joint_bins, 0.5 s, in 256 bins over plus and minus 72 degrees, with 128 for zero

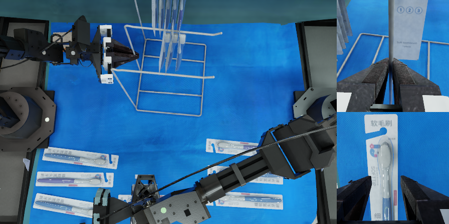R joints 25 52 -47 -7 73 27, -241 95 51, 0 23 -97, 100 -1 0, 32. L joints 42 0 60 45 -57 -20, 153 113 135, 7 -98 -17, -100 -7 -2, 2. Camera -162 28 768, 24 -1 -97, 0 -100 1

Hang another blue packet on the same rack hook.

128 127 140 128 116 129 131 128 128 128 128 128 128 0
